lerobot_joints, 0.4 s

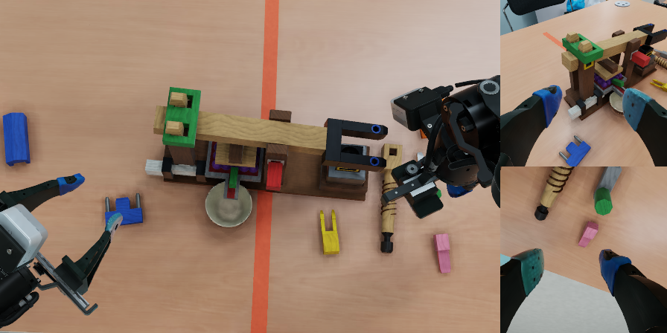R joints 48 45 -71 77 68 -2 -78, 254 -207 111, -16 -1 -99, 46 -89 -6, 43. L joints 32 -68 26 96 -34 -7 -41, 216 172 196, 73 -65 -21, -68 -73 -6, 51. Camera 44 4 914, 29 1 -96, 3 -100 0
{"right_j1.pos": 48.3, "right_j2.pos": 44.6, "right_j3.pos": -70.6, "right_j4.pos": 76.8, "right_j5.pos": 67.9, "right_j6.pos": -2.4, "right_j7.pos": -78.4, "right_grip.pos": 46, "left_j1.pos": 32.0, "left_j2.pos": -68.2, "left_j3.pos": 25.8, "left_j4.pos": 96.4, "left_j5.pos": -33.9, "left_j6.pos": -7.0, "left_j7.pos": -41.4, "left_grip.pos": 55}

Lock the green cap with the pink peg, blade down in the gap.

{"right_j1.pos": 44.5, "right_j2.pos": 40.1, "right_j3.pos": -70.5, "right_j4.pos": 62.5, "right_j5.pos": 69.8, "right_j6.pos": -8.0, "right_j7.pos": -76.1, "right_grip.pos": 47, "left_j1.pos": 32.0, "left_j2.pos": -68.2, "left_j3.pos": 25.8, "left_j4.pos": 96.4, "left_j5.pos": -33.9, "left_j6.pos": -7.0, "left_j7.pos": -41.4, "left_grip.pos": 54}
